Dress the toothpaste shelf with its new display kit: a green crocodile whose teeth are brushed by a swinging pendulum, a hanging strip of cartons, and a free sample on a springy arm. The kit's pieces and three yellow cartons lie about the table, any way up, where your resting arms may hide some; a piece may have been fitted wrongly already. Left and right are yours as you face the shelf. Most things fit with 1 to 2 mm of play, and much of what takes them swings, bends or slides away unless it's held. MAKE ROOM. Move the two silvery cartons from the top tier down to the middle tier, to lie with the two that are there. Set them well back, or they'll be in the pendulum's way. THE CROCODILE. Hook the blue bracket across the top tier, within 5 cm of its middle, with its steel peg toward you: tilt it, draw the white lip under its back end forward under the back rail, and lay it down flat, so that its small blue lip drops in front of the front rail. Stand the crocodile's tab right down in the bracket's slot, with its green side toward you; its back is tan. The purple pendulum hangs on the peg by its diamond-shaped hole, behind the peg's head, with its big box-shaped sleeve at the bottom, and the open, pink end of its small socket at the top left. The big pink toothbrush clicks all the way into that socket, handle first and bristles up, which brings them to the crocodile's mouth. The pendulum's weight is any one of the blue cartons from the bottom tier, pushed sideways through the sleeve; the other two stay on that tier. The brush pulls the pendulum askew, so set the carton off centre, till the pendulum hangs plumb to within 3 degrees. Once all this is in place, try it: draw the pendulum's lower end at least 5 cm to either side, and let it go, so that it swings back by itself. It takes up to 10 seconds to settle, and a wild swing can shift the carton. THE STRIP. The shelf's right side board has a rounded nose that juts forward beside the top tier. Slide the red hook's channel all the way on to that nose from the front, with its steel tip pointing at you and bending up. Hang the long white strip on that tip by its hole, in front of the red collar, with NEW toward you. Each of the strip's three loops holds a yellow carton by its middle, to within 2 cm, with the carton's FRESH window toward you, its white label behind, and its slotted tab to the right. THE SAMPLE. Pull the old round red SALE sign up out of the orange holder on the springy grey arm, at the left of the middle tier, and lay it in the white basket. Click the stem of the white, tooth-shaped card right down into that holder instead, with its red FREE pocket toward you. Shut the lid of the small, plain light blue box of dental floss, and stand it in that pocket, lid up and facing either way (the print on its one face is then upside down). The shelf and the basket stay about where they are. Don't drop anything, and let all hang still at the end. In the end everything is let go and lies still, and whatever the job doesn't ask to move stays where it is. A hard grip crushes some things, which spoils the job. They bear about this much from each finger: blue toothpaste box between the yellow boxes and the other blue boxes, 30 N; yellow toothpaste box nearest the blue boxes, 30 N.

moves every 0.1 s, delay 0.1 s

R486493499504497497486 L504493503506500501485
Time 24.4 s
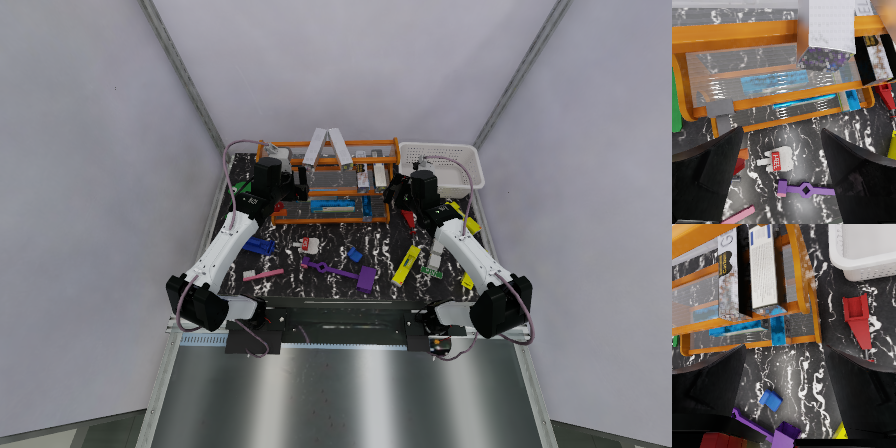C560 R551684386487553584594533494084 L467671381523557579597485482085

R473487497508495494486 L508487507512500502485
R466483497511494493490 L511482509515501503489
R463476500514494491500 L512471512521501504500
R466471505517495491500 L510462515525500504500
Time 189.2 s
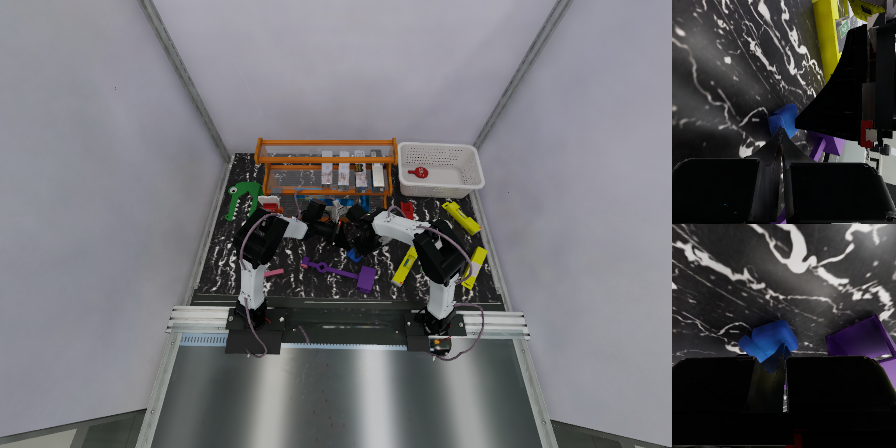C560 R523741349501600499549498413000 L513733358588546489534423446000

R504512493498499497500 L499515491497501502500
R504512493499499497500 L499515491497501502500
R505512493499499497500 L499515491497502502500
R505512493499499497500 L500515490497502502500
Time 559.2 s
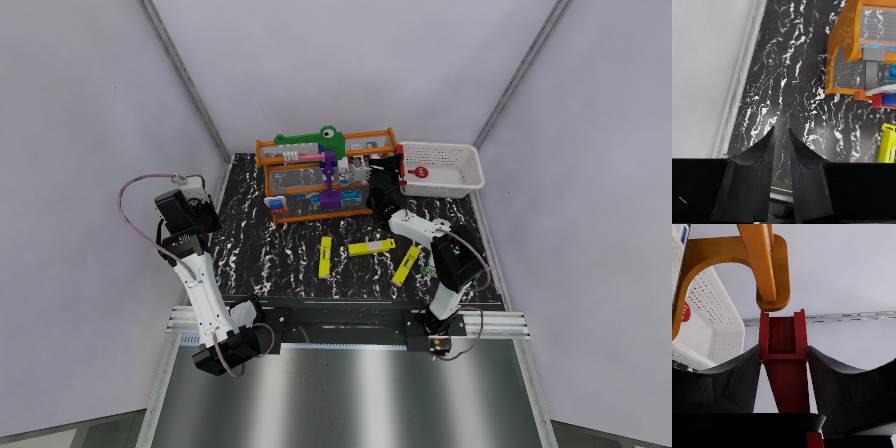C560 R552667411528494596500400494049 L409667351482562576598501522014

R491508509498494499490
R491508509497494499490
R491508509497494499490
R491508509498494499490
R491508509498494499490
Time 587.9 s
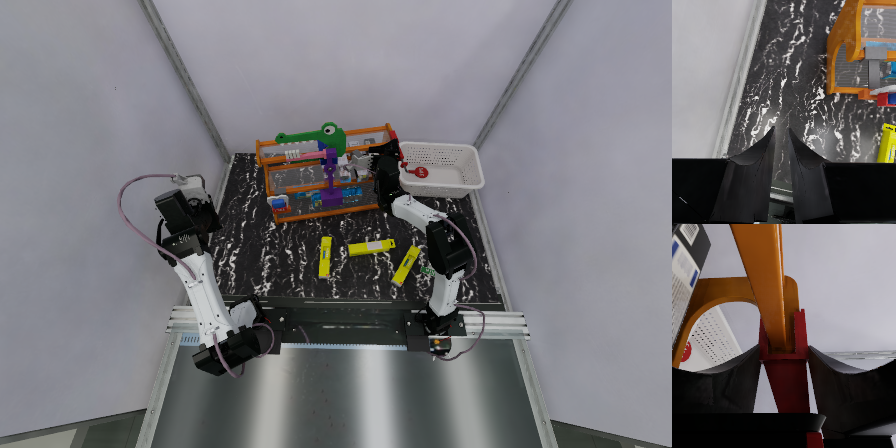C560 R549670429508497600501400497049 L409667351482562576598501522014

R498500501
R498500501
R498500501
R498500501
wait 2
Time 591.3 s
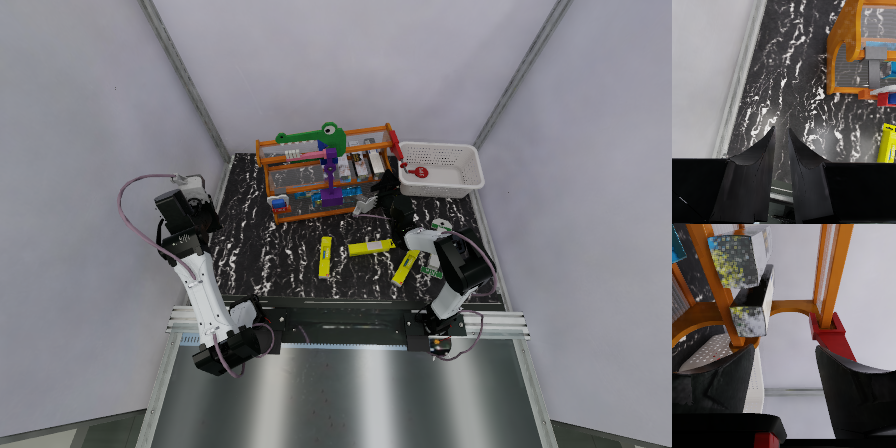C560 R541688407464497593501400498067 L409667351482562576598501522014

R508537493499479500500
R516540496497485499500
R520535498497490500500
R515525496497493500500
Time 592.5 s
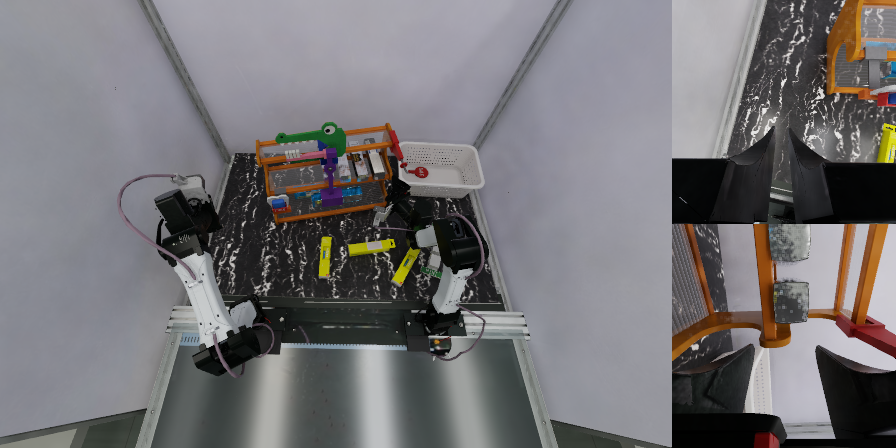C560 R548700410443495582502400495067 L409667351482562576598501522014

R503511509495502501500
R504513507495502501500
R504514504494502501500
R504515502494502501500
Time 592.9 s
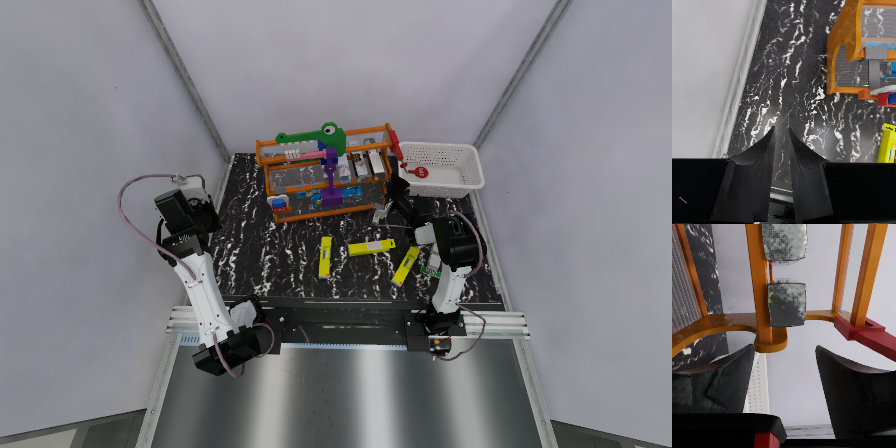C560 R548699412443493582502400494067 L409667351482562576598501522014

R504514501494502501500
R505513501494502501500
R505513502494502501500
R505513501494502501500
R505513501494502501500
R505513501494502501500
R505513501494502501500
R505513501494502501500
R505513501494502501500
R504512501495501500500
R502510500496501500500
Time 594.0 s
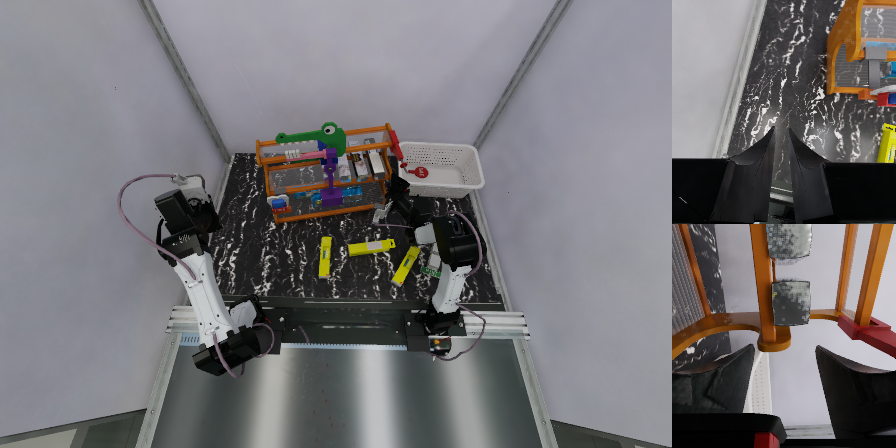C560 R549700412443495582503400496067 L409667351482562576598501522014

R501508500497501500500
R500505500
R500505499
R500504499
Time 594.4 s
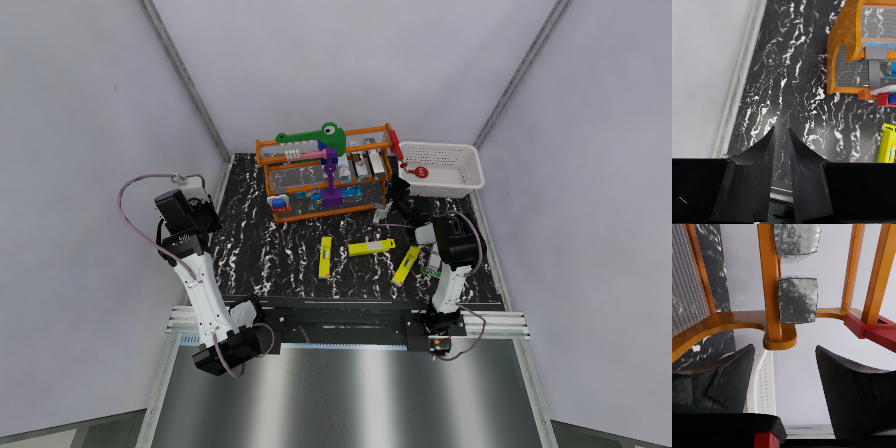C560 R549702413444497583503400498067 L409667351482562576598501522014

R500504499
R500504499
R500504499
R500504499
R500503500
R500503499
R500503499
R500502499
R500504507
R501506514
R501506515
R500501516
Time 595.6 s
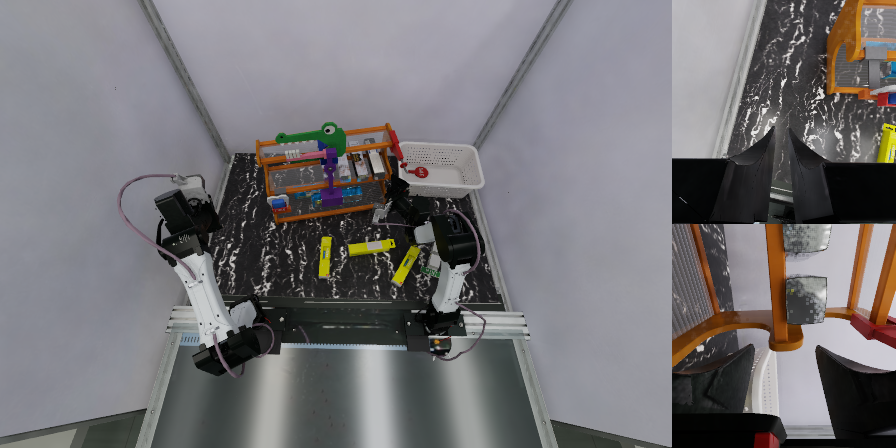C560 R549704414444498583503400499067 L409667351482562576598501522014

R499497514
R498494514
R499496510
R499497508
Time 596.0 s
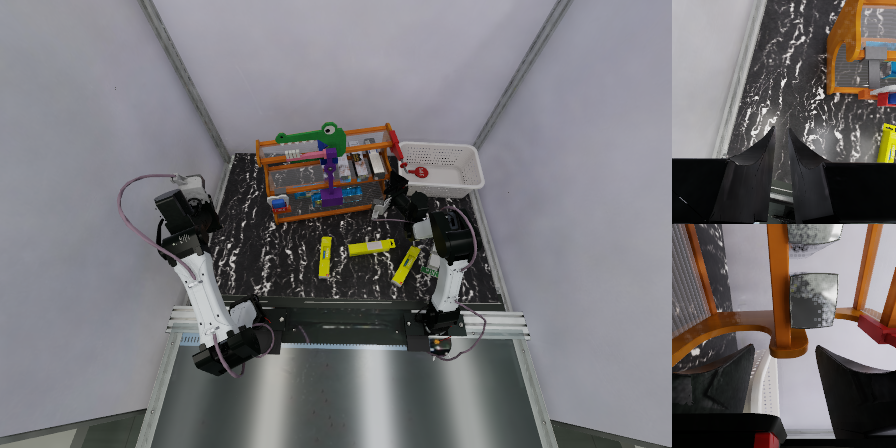C560 R549704419444497583503400499067 L409667351482562576598501522014

R499498508
R499497510
R499496511
R499497508
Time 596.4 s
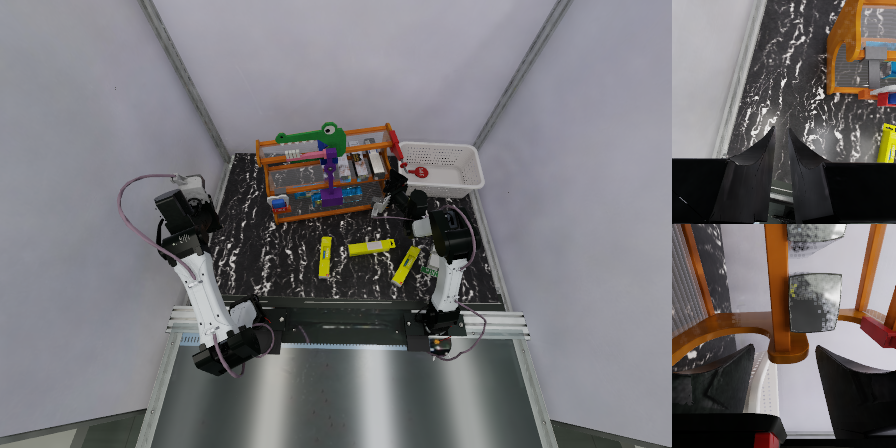C560 R548704421444498583503400499067 L409667351482562576598501522014

R499497505
R500498503
R500498502
R500497502
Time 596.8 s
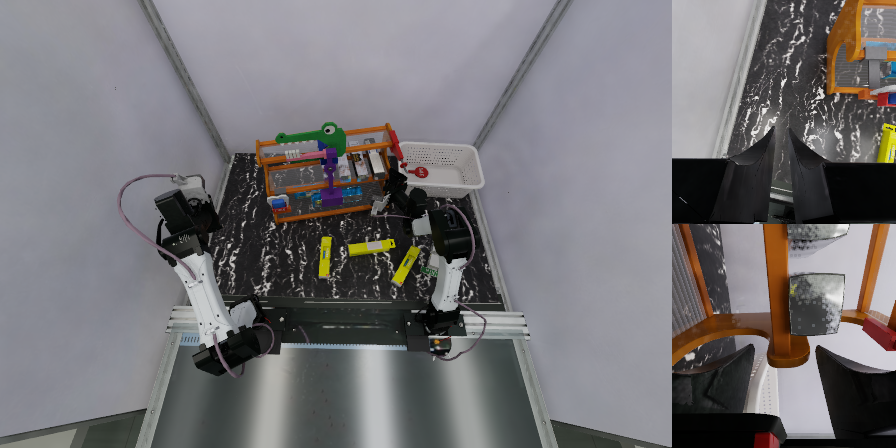C560 R548704422444498583503400499067 L409667351482562576598501522014

R500497502
R500496502
R500496502
R500497502
R500497502
R500497502
R500497502
R500497502
R500498501
R500498501
hold
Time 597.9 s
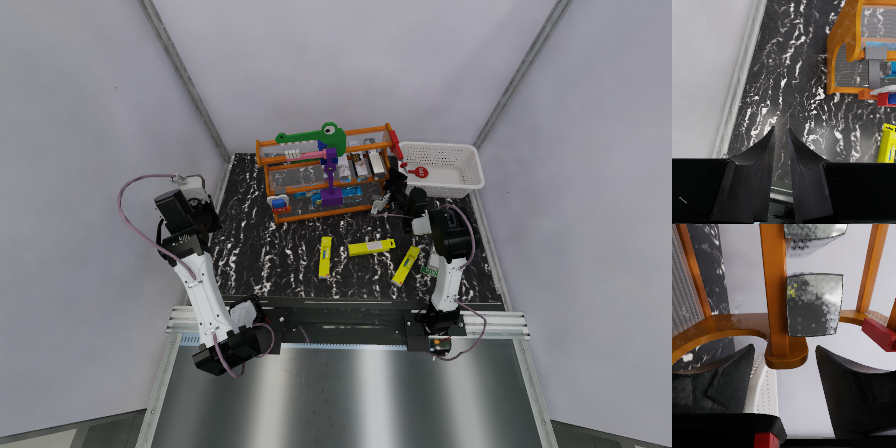C560 R548704422444498583503400499067 L409667351482562576598501522014

hold
R501499501500500500460
R501499501500500500460
R501499501500500500460
R500502500499500500460
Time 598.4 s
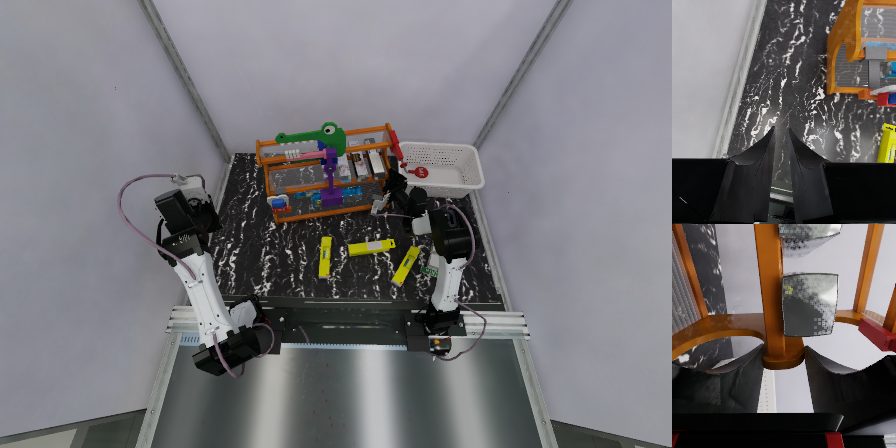C560 R548703423444497583503400498043 L409667351482562576598501522014

R500502500499500500460
R500502500499500500460
R500502500
R500502500
R500502500
R500502500
R500502500
R500502500
R500502500
R500502500
R499501497
R497501495
R497500492
R498499490499501500490
R500499486499503500490
R502499481500505500490
R503499476500506500490
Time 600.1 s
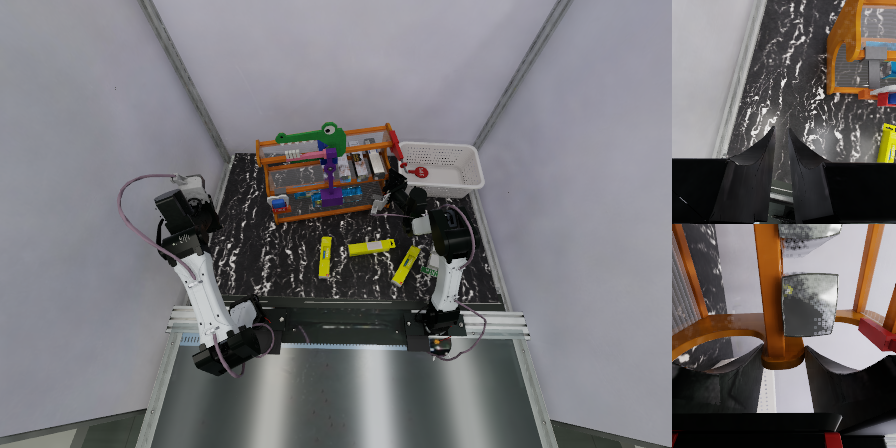C560 R548703422445497583503400498043 L409667351482562576598501522014

R503499473500506500490
R502499473500505500490
R502499472500505500490
R501499472500505500490
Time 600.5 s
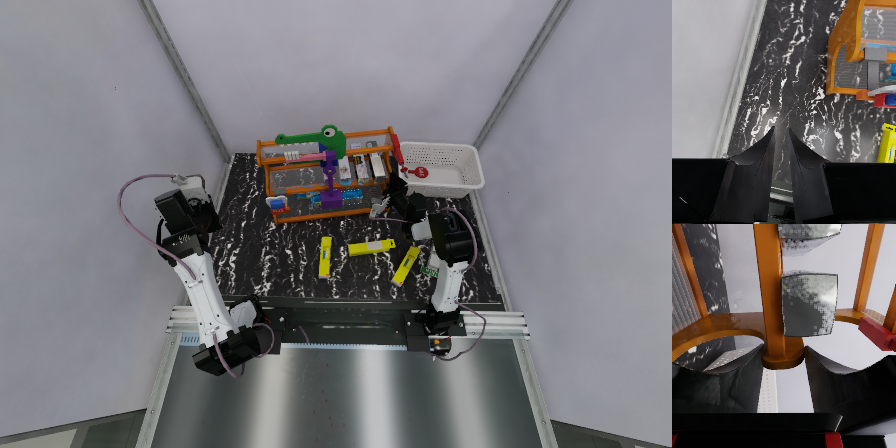C560 R549703417449497586503400498043 L409667351482562576598501522014

R501499472499505500490
R500499473499505500490
R500499475499504500490
R499500477
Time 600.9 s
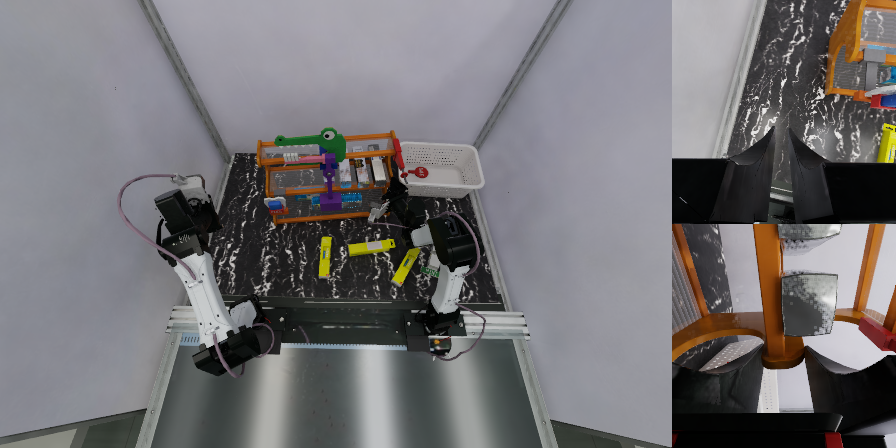C560 R550703412453497588503400498043 L409667351482562576598501522014

R499499481
R499500482
R498500481500501500490
R498500479
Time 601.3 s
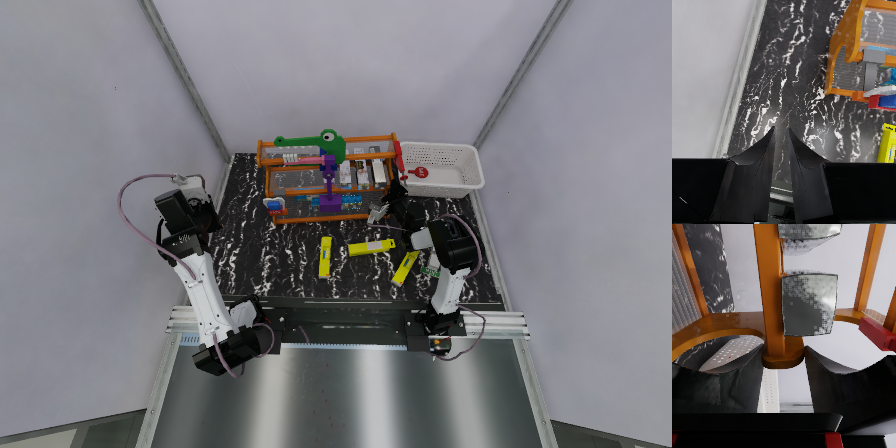C560 R550703410455497589503400498043 L409667351482562576598501522014

R498500478
R497500481
R497500484
R497500487
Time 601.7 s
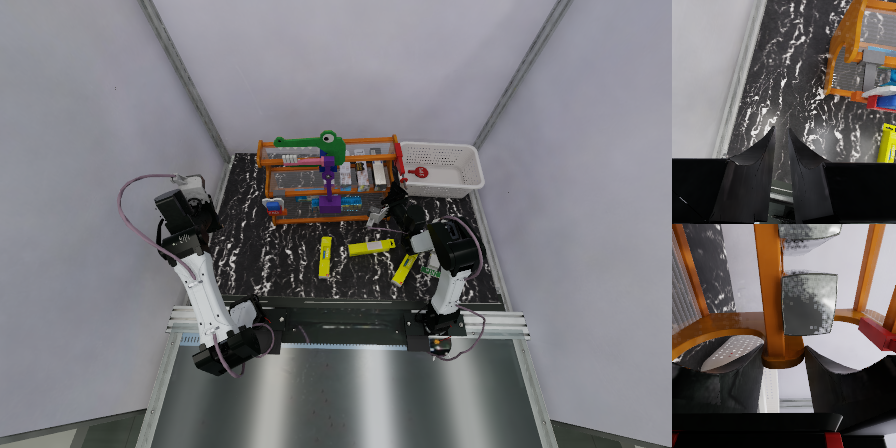C560 R550703407457497590502400498043 L409667351482562576598501522014

R497500487
R497500487
R497500487
R497500487
R497500487
R497500487
R498500488499500500530
R499500489499500500530
R500499489499500500529
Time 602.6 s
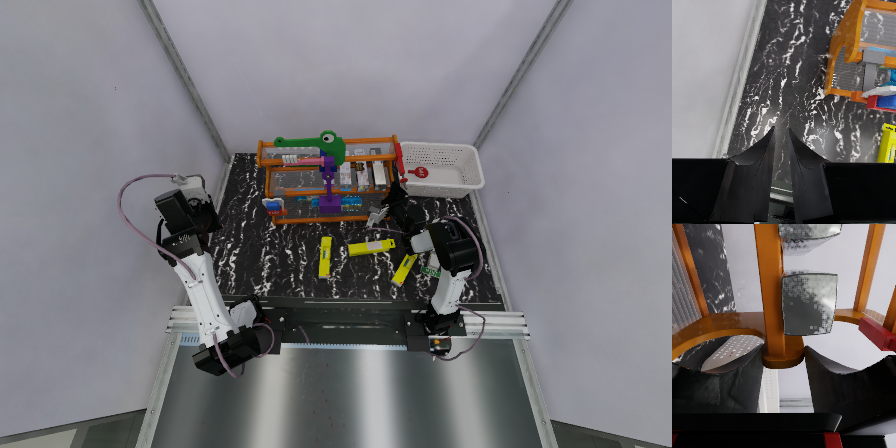C560 R550704407457498590502400499056 L409667351482562576598501522014

R500495492
R500492493
R500491493
R502490479
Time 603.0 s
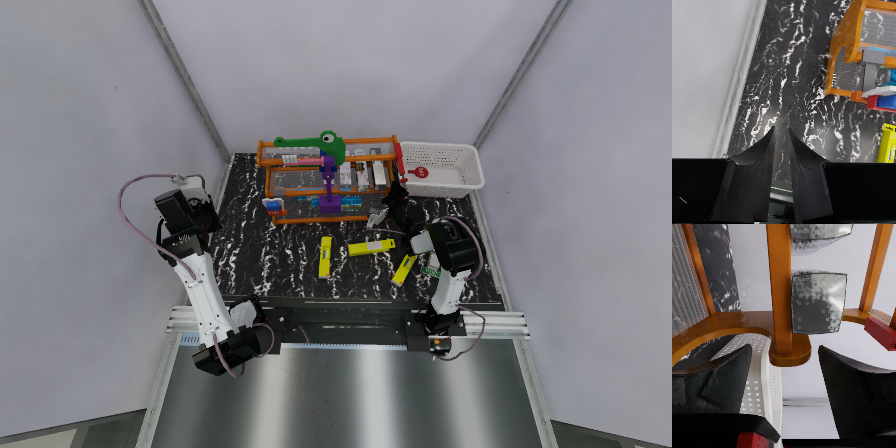C560 R550705407457499590502400500072 L409667351482562576598501522014

R505490464
R514490457499501503500
R521488460498503506500
R529485471494506512500
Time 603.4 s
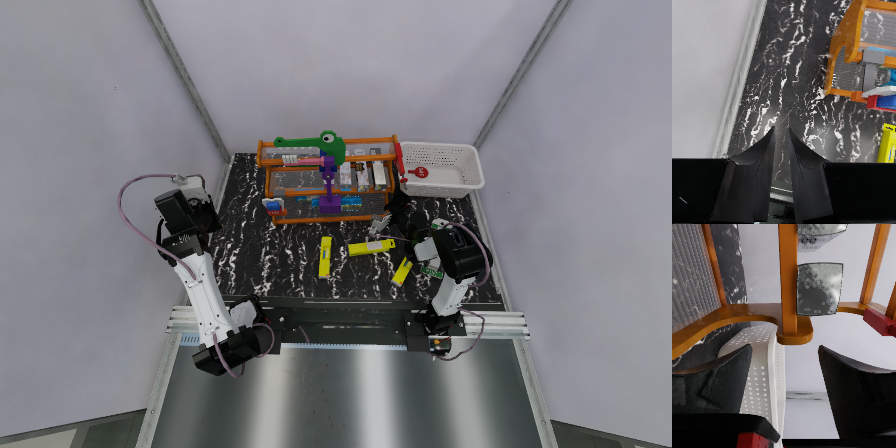C560 R552705398457502590502400503072 L409667351482562576598501522014

R535491477489508515500
R540499481483509518500
R539508481480508519500
R537515480477507519500
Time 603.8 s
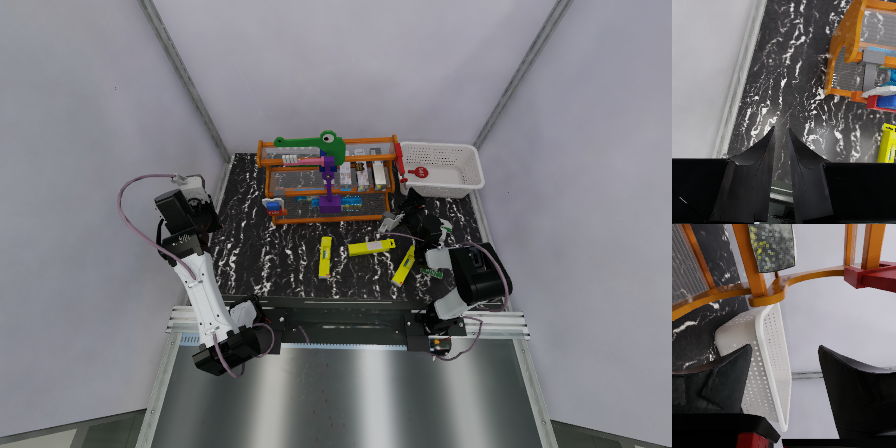C560 R563697393465501594517402507072 L409667351482562576598501522014

R533520478475506519500
R530522477474505519500
R527519478474504520500
R524514481476504520485
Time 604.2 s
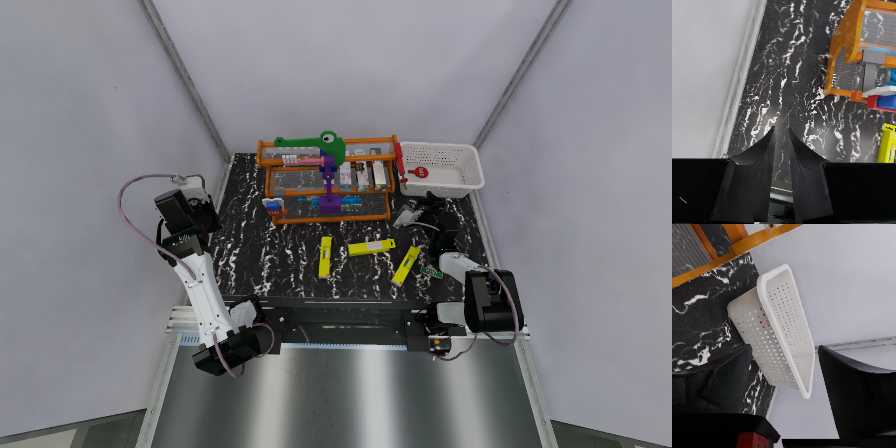C560 R577698389475513596536409522072 L409667351482562576598501522014

R521508484478505521485
R516506485481506521489
R513507485483508521500
R509509487485511520500
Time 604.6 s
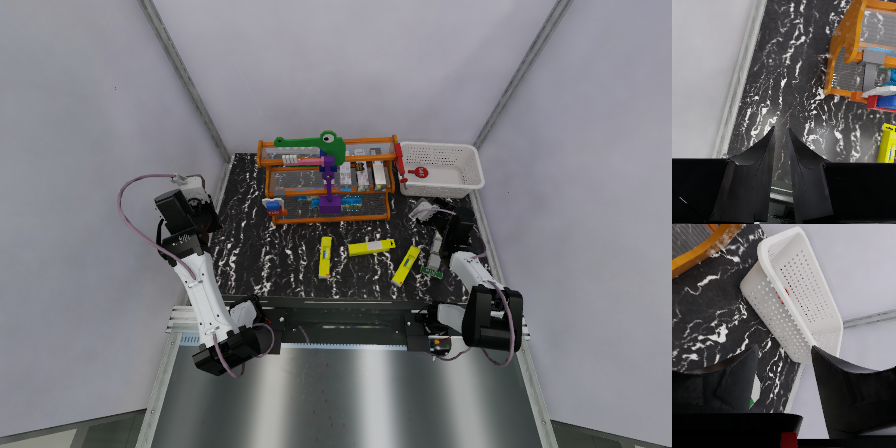C560 R587699386480527594555423533058 L409667351482562576598501522014

R507507489488513520500
R504505491491516519500
R504502493494519518500
R504500495495522517500
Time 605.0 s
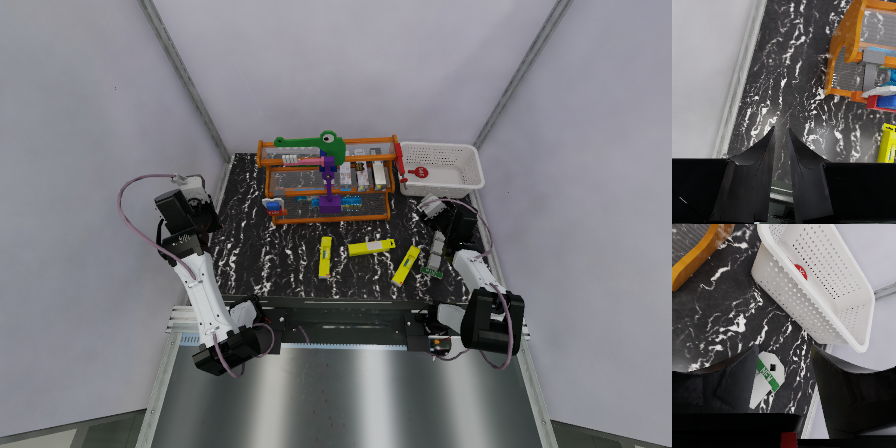C560 R590703383487536592573440534058 L409667351482562576598501522014

R503498497496523516500
R505497497497524516500
R507498497497525516500
R508500496497526516500
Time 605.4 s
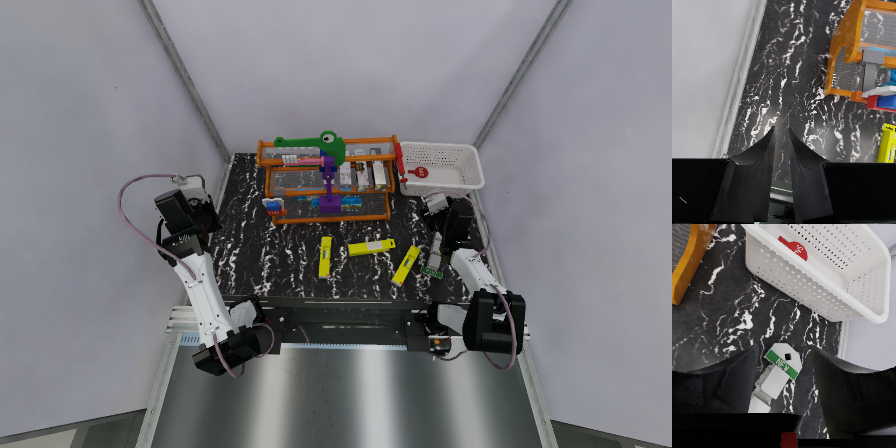C560 R591705382500541591587454521058 L409667351482562576598501522014

R507502497496526516500
R505501498497519511500
R504501498499512507500
R502500498500507503500
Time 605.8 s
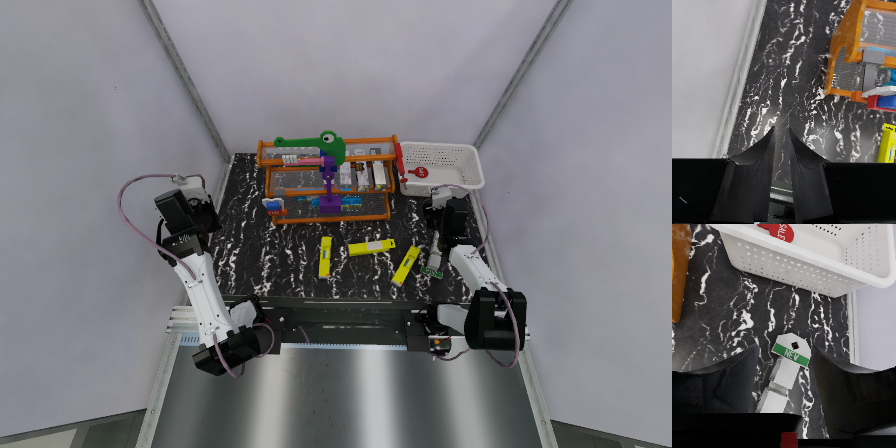C560 R593706382514546588594467502058 L409667351482562576598501522014

R500498499501503501500
R499497500
R498497500
R498497500
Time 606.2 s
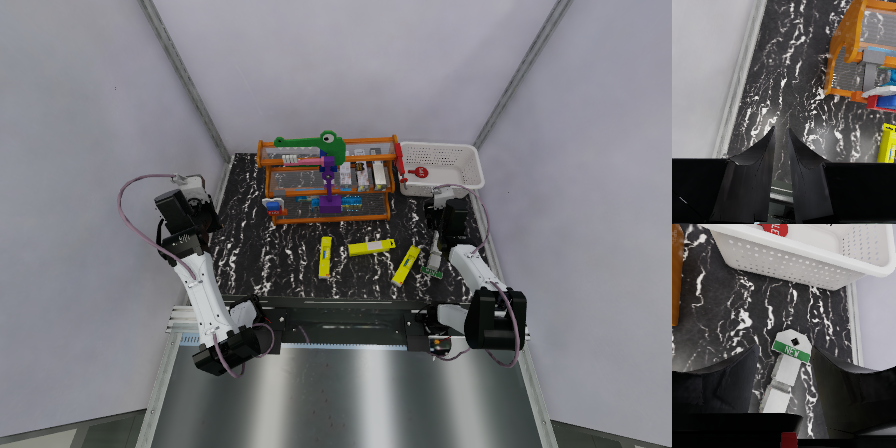C560 R594706381516546587595469498058 L409667351482562576598501522014

R498497500
R498497500
R498497500
R498497500
R498497500
R498497500
R498497500
R499497500
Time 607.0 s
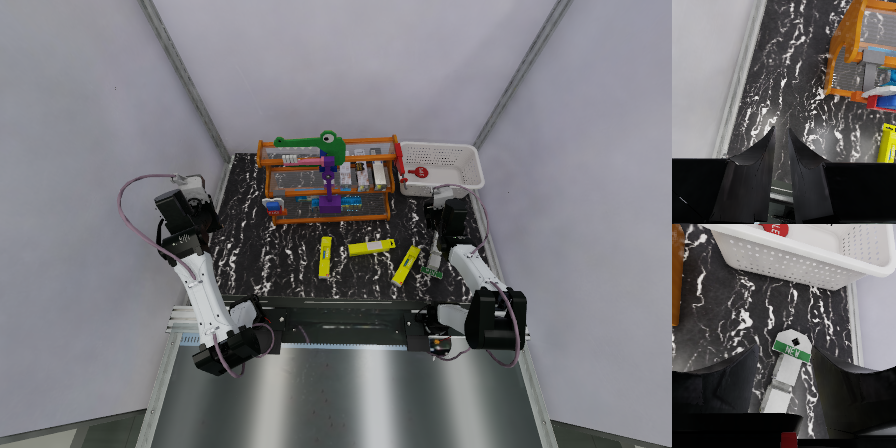C560 R594706381516546587595469498058 L409667351482562576598501522014

R500497500
R500497500
R500497500
R500497500
R500497500
R500497500
R500497500
R500497500
R500498500
hold
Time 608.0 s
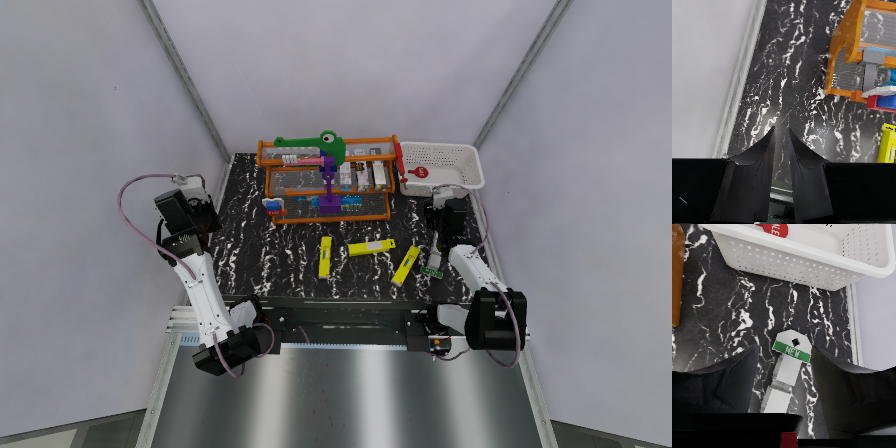C560 R594706381517546587595469498058 L409667351482562576598501522014

R502502500498507504500
R503505499497513509500
R505507498495519513500
R506509498494523515500
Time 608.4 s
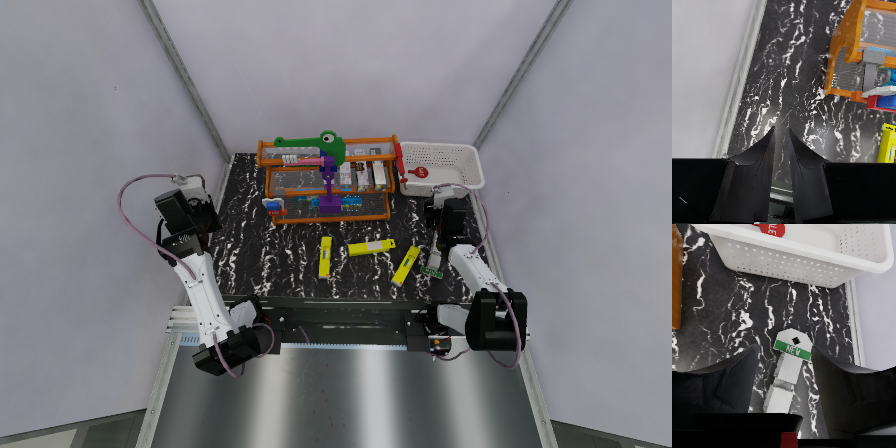C560 R594705381520546586596472493058 L409667351482562576598501522014

R507514496492525517500
R507516494492526517500
R510517493491527518500
R511517492491527517500
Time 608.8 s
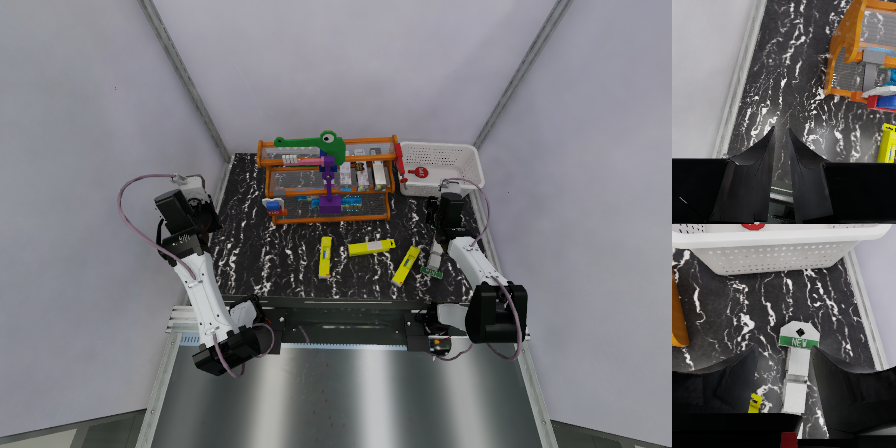C560 R596706381530553579595486473058 L409667351482562576598501522014

R510517492491527517500
R510518491491527517500
R509518490491527517500
R510518490491527517500
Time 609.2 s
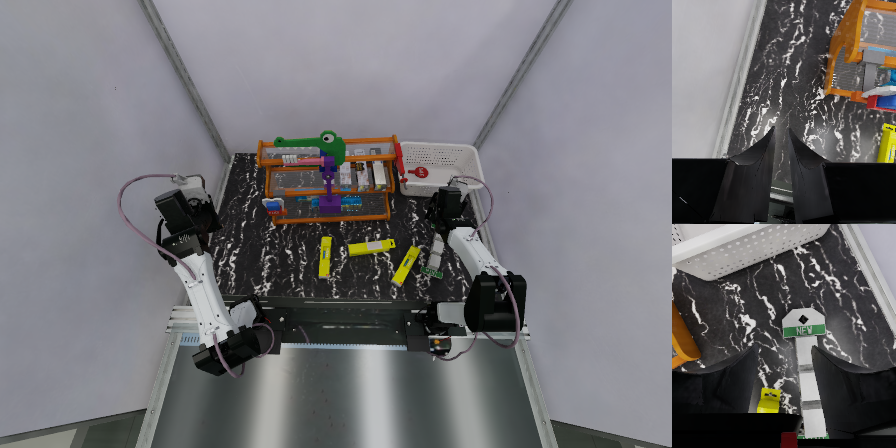C560 R598708381537563568588499453058 L409667351482562576598501522014

R511518489491528517500
R511518488490528517500
R510519488490528516500
R510518487490527516500
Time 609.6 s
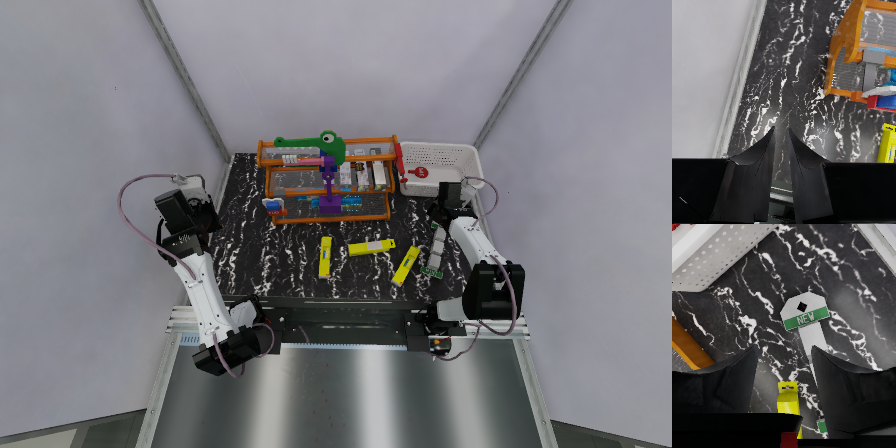C560 R600711380540572556575509434058 L409667351482562576598501522014

R510518486490527516500
R509518486489527517500
R507518486489527517500
R504519486489526518500
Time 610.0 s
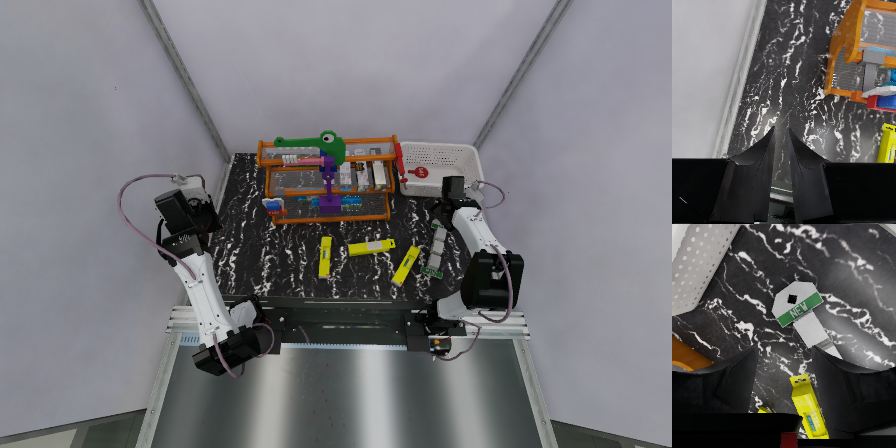C560 R603713379541581542555515418058 L409667351482562576598501522014

R503519485489526519500
R503519485489526519500
R503518485489526519500
R502518485489525519500
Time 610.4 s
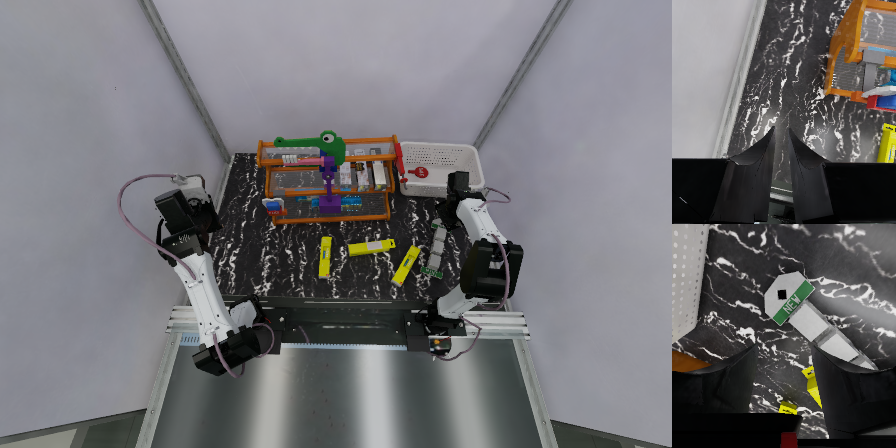C560 R605716377536589529531518407058 L409667351482562576598501522014

R501517484489525519500
R500517484489525519500
R500516485489525519500
R499516485489525520500
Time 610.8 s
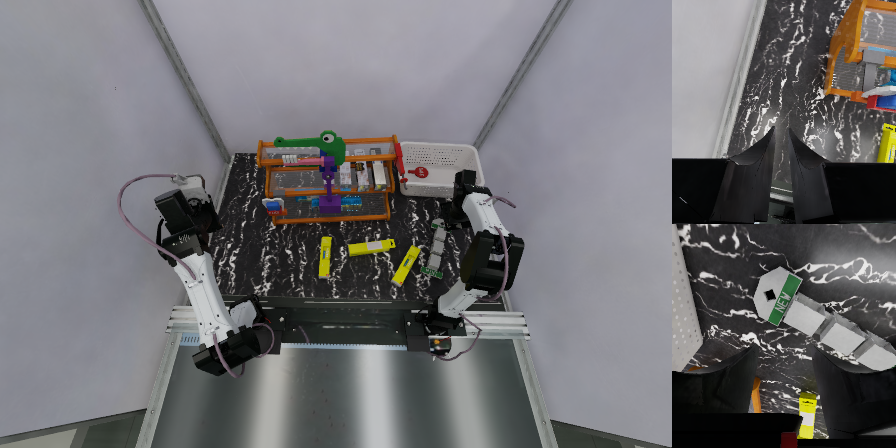C560 R607719375527595518507516402058 L409667351482562576598501522014

R499516485488525520500
R499516484488526520500
R498515484488525521500
R497515484488525521500
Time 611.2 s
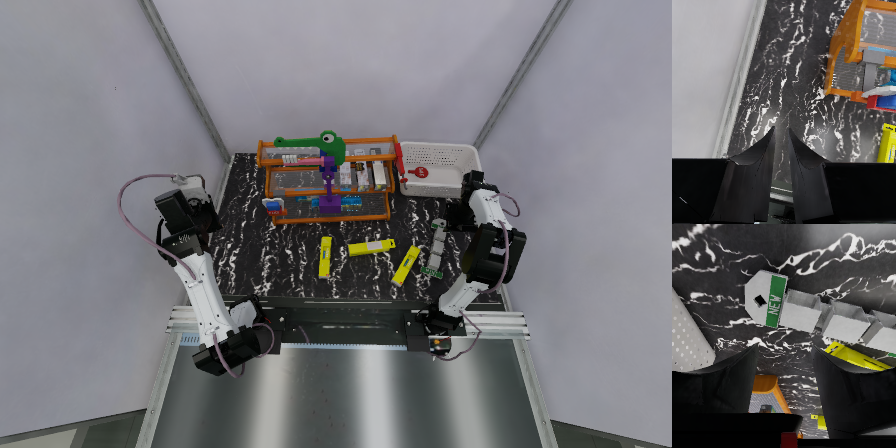C560 R608722374515599508482511402058 L409667351482562576598501522014

R496512485490519516500
R494510487491512512500
R493507487492507508500
R494507488493504506500
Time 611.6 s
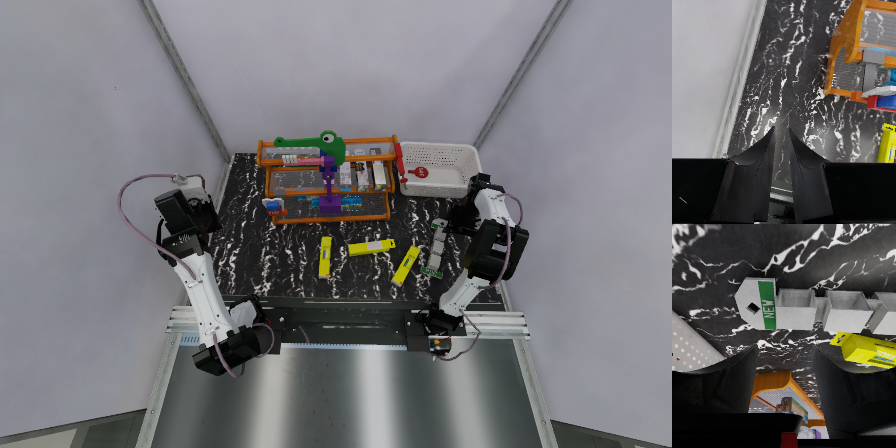C560 R609724373504600504466506406058 L409667351482562576598501522014

R496507488493503505500
R497507488493503505500
R497507488493502504500
R497507488493502504500
R497507488493502504500
R497507488493502504500
R497507488493502504500
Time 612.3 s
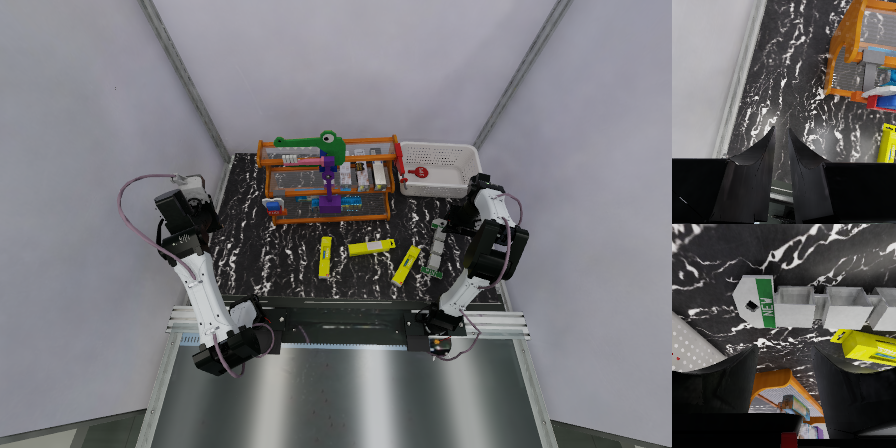C560 R608724373503600504465505407058 L409667351482562576598501522014

R498507489493502504500
R499505492495502503500
R500502496497501502500
hold
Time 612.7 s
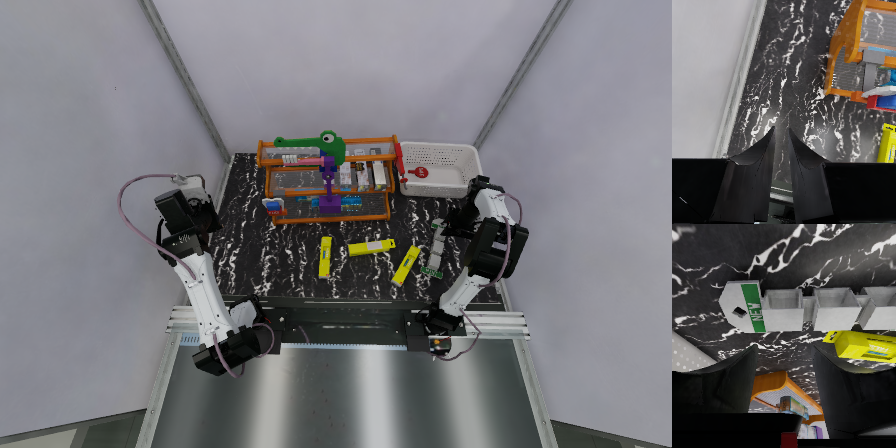C560 R607726370500600499463499407058 L409667351482562576598501522014

hold
hold
hold
hold
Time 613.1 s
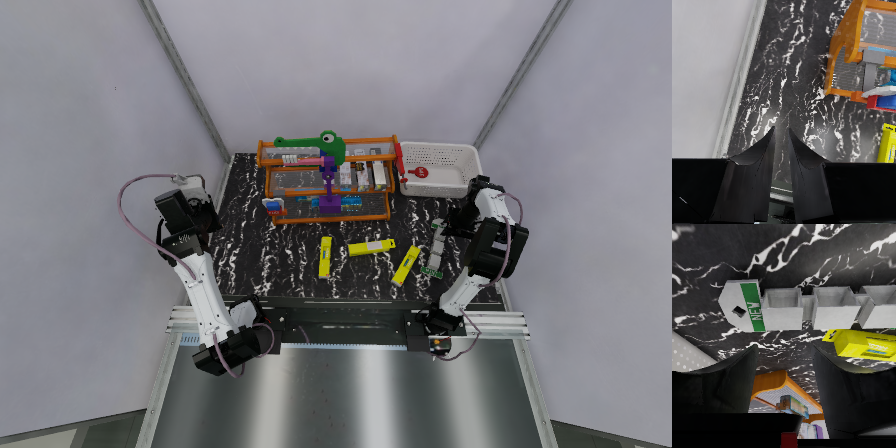C560 R607726370500600498463498407058 L409667351482562576598501522014

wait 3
R500506502
R501511503501500499500
R502514504
R501513504
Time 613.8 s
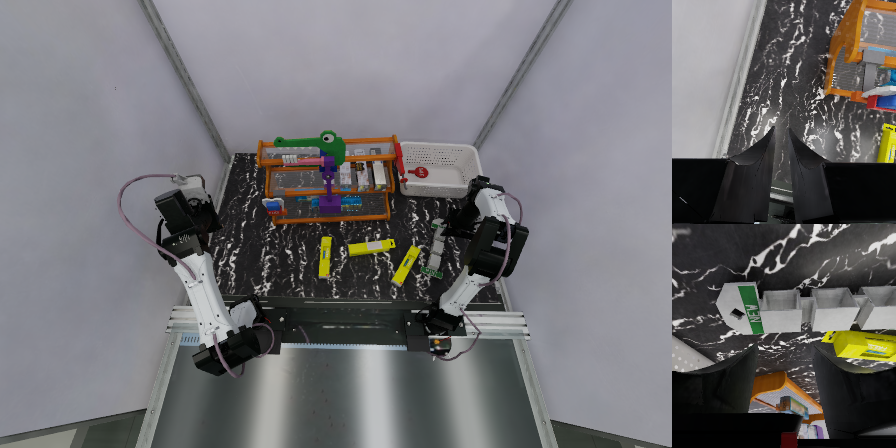C560 R607726370499600497463497407058 L409667351482562576598501522014

R500514501
R499516498
R499518496
R499519495
